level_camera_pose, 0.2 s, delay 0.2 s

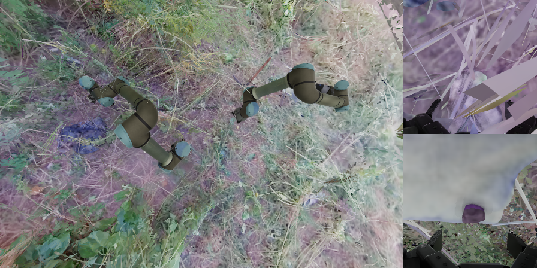R 1159 935 578, -60 64 47, -62 0 -78, 88. L -476 1220 386, -1 100 0, -71 0 70, 87. Camera 1243, 24 97 10, 97 -24 0
R790734395440564547438500422088 L381805346499600500429500570087

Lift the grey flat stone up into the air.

L381809346499600499429500570088
